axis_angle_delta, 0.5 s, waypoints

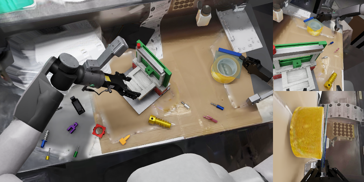R 409 -509 54, 89 45 -11, 10 4 99, 9. L 399 -27 200, -18 -69 -70, -94 -8 33, 70. Camera 108 61 1099, 29 -10 -95, -34 -94 0

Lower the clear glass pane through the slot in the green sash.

right position: -2.6 0.3 1.6; rotation: -0.02 0.00 -1.00 23.2; gripper: 0.0
left position: 0.0 0.0 0.0
